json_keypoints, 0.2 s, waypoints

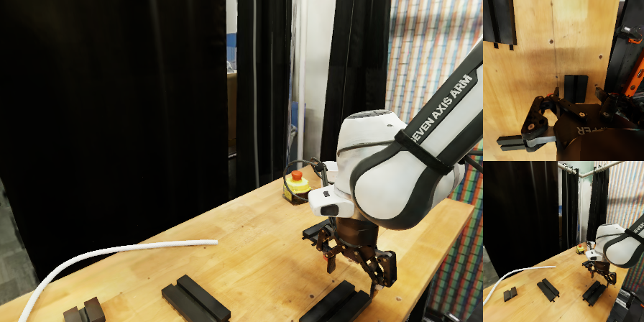R 351 68 42, -3 0 -100, -99 -11 3, 84. Camera 87 492 482, 78 -51 -35, -56 -83 -4
{"arm": {"points": [354.3, 68.4, 162.1, 403.0, 73.9, 40.8, 299.6, 61.9, 43.5]}}

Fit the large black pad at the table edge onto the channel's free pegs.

{"arm": {"points": [349.8, 68.6, 147.5, 401.4, 72.7, 27.4, 297.8, 63.2, 27.6]}}
